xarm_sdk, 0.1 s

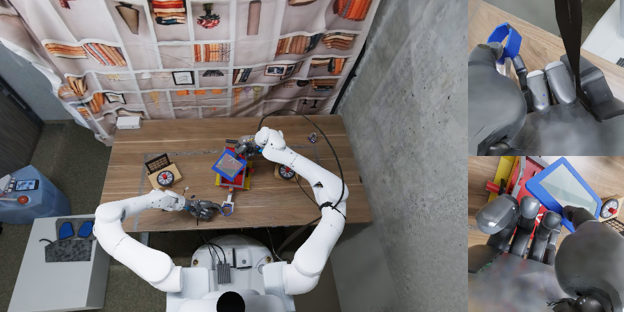R 580 -26 269, -41 45 -79, -80 23 55, 1, tips -40 -153 233, -40 -163 232, -11 -127 173, 11 -126 167, 23 -134 140. L 383 49 79, -44 -90 0, 2 0 -100, 16, tips -69 151 218, -68 177 219, -32 149 128, -13 151 125, 2 165 111. Camera -94 9 1419, 51 -2 -86, -4 -100 0
right.set_servo_cartesian([579.5, -25.8, 269.3, 145.1, 15.7, -116.4])
right.set_gripper_position(13)
right.move_thumb(-39.6, -153.1, 232.5)
right.move_index(-40.3, -162.6, 231.6)
right.move_middle(-10.8, -127.4, 172.7)
right.move_ring(10.8, -126.4, 166.5)
right.move_little(22.8, -134.0, 139.7)
left.set_servo_cartesian([383.3, 49.1, 78.7, -90.2, 0.9, 154.0])
left.set_gripper_position(144)
left.move_thumb(-68.5, 151.2, 218.1)
left.move_index(-68.4, 177.0, 219.5)
left.move_middle(-32.3, 148.5, 127.5)
left.move_ring(-13.0, 150.6, 125.2)
left.move_little(2.1, 165.4, 111.3)

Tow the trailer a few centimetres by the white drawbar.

right.set_servo_cartesian([603.8, -21.3, 276.5, 153.0, 1.9, -106.1])
right.set_gripper_position(0)
right.move_thumb(-39.7, -153.0, 232.6)
right.move_middle(-10.8, -127.4, 172.5)
left.set_gripper_position(0)
left.move_index(-68.3, 176.9, 219.5)
left.move_middle(-32.3, 148.5, 127.6)
left.move_little(2.0, 165.6, 111.2)
